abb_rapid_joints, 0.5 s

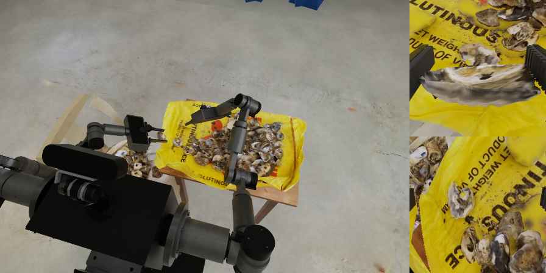R joints 156 -100 -79 -50 25 107 -27, 520 -63 155, 7 62 -78, 66 -62 -43, 81. L joints -100 -87 135 -126 -16 77 4, 431 68 122, 43 -67 -60, -84 -55 1, 57. Camera -84 -272 1069, 51 13 -85, 25 -97 0
T_ROB_R: MoveAbsJ [156.4,-100.3,-79.3,-49.9,25.0,106.7,-26.7], vmax, fine, tool0;
T_ROB_R: g_MoveTo 81.0;
T_ROB_L: MoveAbsJ [-99.5,-86.9,134.5,-126.3,-16.2,77.3,3.9], vmax, fine, tool0;
T_ROB_L: g_MoveTo 56.8;

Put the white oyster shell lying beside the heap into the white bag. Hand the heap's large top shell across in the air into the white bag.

T_ROB_R: MoveAbsJ [165.0,-95.0,-88.8,-36.7,22.0,92.3,-55.0], vmax, fine, tool0;
T_ROB_R: g_MoveTo 81.4;
T_ROB_L: MoveAbsJ [-98.6,-76.1,129.5,-141.8,-20.0,99.0,-5.6], vmax, fine, tool0;
T_ROB_L: g_MoveTo 16.1;
